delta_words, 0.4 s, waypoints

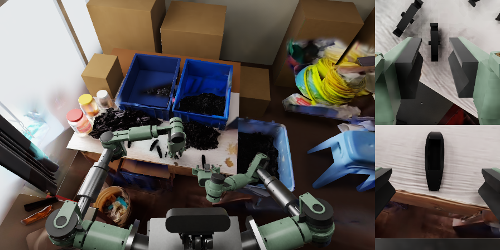R 114 1150 503, -2 70 71, 100 -1 3, 71. L -40 1157 575, 0 100 0, 86 0 51, 23. Camera 1188, 1 83 56, 100 -1 0

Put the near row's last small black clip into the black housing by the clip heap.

R left 2 down 7 away 3 cw 1 tipleft 1 close 14 L down 11 tipaway 0 close 1
